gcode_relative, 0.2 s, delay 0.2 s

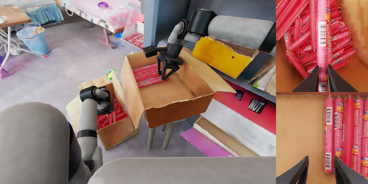R 507 -45 503, -15 26 -95, 97 24 -9, 39. L 507 224 250, 33 -4 -94, 14 -99 9, 13. Base. Camera 64 58 864, 69 0 -72, -1 -100 0

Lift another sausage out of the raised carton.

T1 G91 G1 X1.0 Y0.5 Z1.5 A0.1 B-0.3 C0.1 S40.2
T2 G91 G1 X1.8 Y-1.1 Z-19.1 A0.5 B1.9 C-0.1 S7.0
